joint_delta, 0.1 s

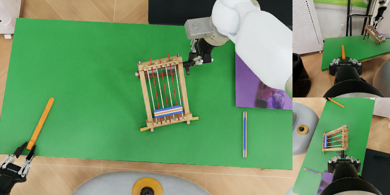R joints 29 71 -98 57 43 -5 -61, 584 -103 383, -8 21 -97, 96 29 -2, 16. L joints 118 -33 -24 -95 -45 -30 1, 300 383 268, 87 -24 -43, -27 -96 0, 30. Camera 172 -2 1461, 26 2 -97, 9 -100 0

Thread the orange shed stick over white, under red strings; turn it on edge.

R501476507540489484512484 L500500500500500500500499
